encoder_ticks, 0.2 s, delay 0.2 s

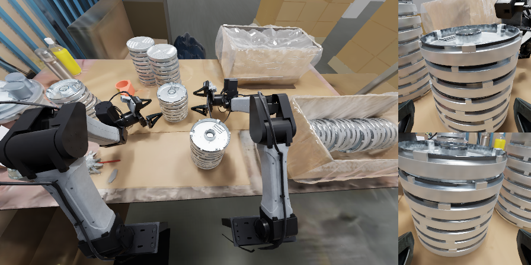R joints 5 144 101 14 -75 -34, 539 -17 84, 14 98 -13, 99 -12 9, 97. L joints 12 127 57 62 65 11, 485 175 97, 60 -80 -6, -80 -59 -8, 97. Camera 52 2 548, 54 -5 -84, -6 -100 3
2107,3691,3198,2203,1194,1659,97,2181,3493,2698,2758,2786,2172,97

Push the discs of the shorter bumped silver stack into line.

2127,3732,3142,2492,1157,1924,98,2148,3546,2727,2801,2771,2099,98
